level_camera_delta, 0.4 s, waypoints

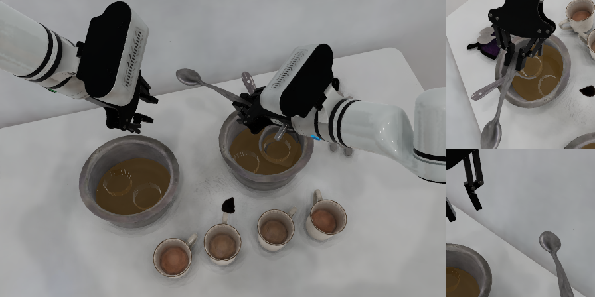R 34 550 375, -58 60 55, 56 -20 81, 14. L -115 507 335, 37 89 27, -20 36 -91, 24. Camera 801, 0 88 47, 100 0 0

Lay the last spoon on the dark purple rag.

R602551528495548513486 L486472493500500500499
